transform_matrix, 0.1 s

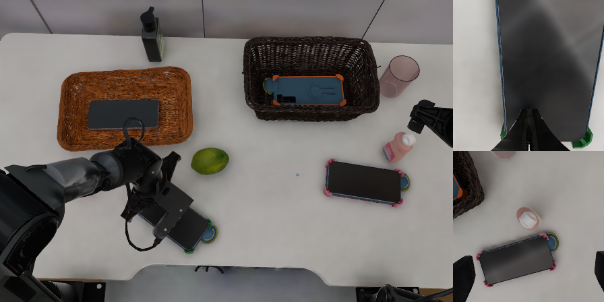R 297 -384 233, 31 -6 -95, -39 -92 -7, 99. L 222 144 39, 0 0 -100, -83 56 0, 0. Camera 3 1 907, 35 0 -94, 2 -100 1
right matrix: 0.866 -0.390 0.313 0.297 -0.390 -0.918 -0.064 -0.384 0.312 -0.067 -0.948 0.233; gripper: 0.099
left matrix: -0.565 -0.825 0.002 0.222 -0.825 0.565 0.003 0.144 -0.004 0.000 -1.000 0.039; gripper: 0.000

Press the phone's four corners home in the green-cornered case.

right matrix: 0.866 -0.389 0.315 0.296 -0.390 -0.919 -0.062 -0.383 0.313 -0.069 -0.947 0.233; gripper: 0.100
left matrix: -0.574 -0.819 -0.008 0.231 -0.819 0.574 0.016 0.157 -0.008 0.016 -1.000 0.027
